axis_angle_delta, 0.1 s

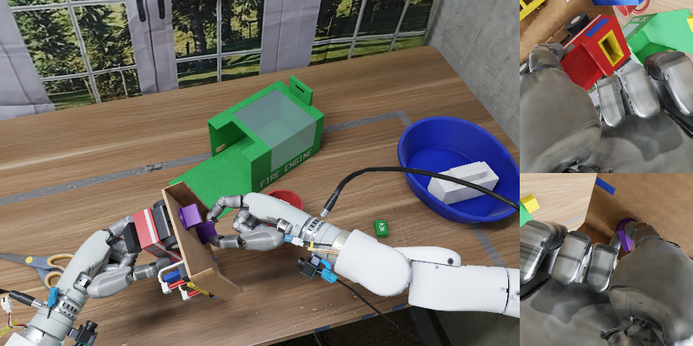R 423 39 199, 0 90 -44, -100 4 8, 5, tips -52 -154 228, -49 -169 231, -23 -143 136, -2 -144 133, 17 -151 126. L 412 114 215, -9 -97 -24, 98 -5 -17, 51, tips -80 135 221, -88 205 222, -45 148 126, -24 150 123, -4 157 116. Camera 39 67 852, 59 -17 -79, -28 -96 0

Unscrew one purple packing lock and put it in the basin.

right position: -1.1 0.7 -0.4; rotation: 0.06 -0.97 0.21 9.2; gripper: 0.0; thumb: 0.0 0.0 0.0; index: 0.0 0.0 0.0
left position: 0.4 0.0 0.5; rotation: -0.04 1.00 0.00 2.9; gripper: 0.5; ring: 0.0 0.0 0.0
